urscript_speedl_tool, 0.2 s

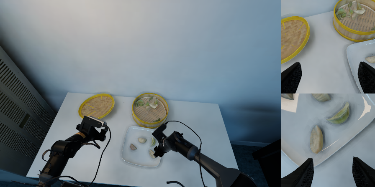R 139 816 273, -10 98 18, 75 -4 66, 52. L -180 669 326, 30 63 72, 92 0 -39, 74. Camera 934, 3 78 63, 100 -3 0

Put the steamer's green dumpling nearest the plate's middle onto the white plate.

speedl(in_tool([-0.028, 0.054, -0.044, -0.13, 0.15, 0.02]), a=5) # right
rq_move(82) # right
speedl(in_tool([0.061, 0.022, 0.060, -0.18, -0.17, 0.05]), a=5) # left
rq_move(85) # left
